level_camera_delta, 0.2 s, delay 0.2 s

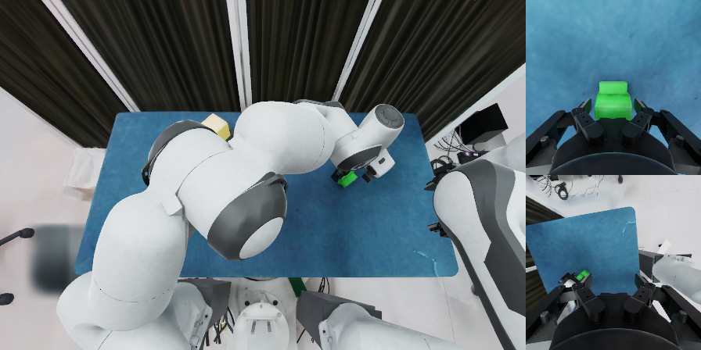R 379 564 145, 0 100 0, -15 0 -99, 85. L 282 811 333, 0 100 0, -78 0 -62, 85. Camera 851, 0 93 37, 100 0 0

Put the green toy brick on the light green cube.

R500500500 L498499498499500500460
